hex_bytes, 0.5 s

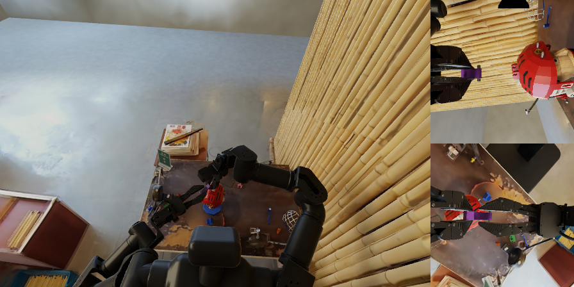R -6 925 528, -24 97 0, -60 -15 79, 18. L -40 936 505, 82 -6 57, -57 -15 81, 26. Camera 1261, 2 75 66, 100 -2 0

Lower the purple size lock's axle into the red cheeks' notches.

800800800800800800FFF8097F9665800800800C05
